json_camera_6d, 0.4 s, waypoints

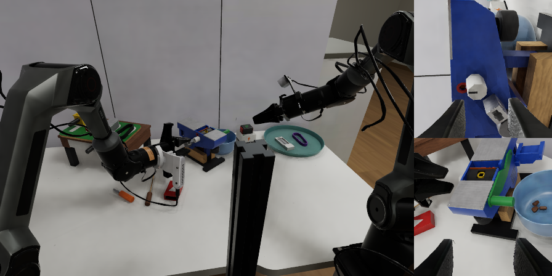R 154 -57 724, -86 29 42, 40 -14 91, 41. L -64 23 755, 66 -20 72, -7 94 33, 29. Camera 498, 0 -87 -50
{"right": {"position": [0.154, -0.057, 0.724], "rotation": [-0.320, -0.947, -0.001, 0.401, -0.136, 0.906], "gripper": 0.041}, "left": {"position": [-0.064, 0.023, 0.755], "rotation": [0.747, 0.263, -0.610, -0.066, 0.943, 0.326], "gripper": 0.029}}

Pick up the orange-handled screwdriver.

{"right": {"position": [0.154, -0.057, 0.724], "rotation": [-0.320, -0.947, -0.001, 0.401, -0.136, 0.906], "gripper": 0.042}, "left": {"position": [-0.062, 0.018, 0.751], "rotation": [0.582, -0.442, -0.682, 0.452, 0.874, -0.180], "gripper": 0.030}}
